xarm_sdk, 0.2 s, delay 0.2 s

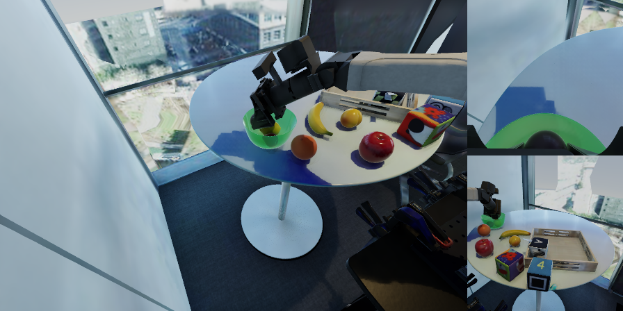R 582 293 69, 60 55 -58, 67 -74 -1, 52. Camera 143 546 447, 66 -24 -71, -42 -90 -8
arm.set_servo_cartesian([582.3, 293.3, 68.8, -179.3, -54.9, 41.6])
arm.set_gripper_position(597)

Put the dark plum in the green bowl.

arm.set_servo_cartesian([586.4, 293.5, 67.6, -179.8, -55.6, 41.5])
arm.set_gripper_position(683)
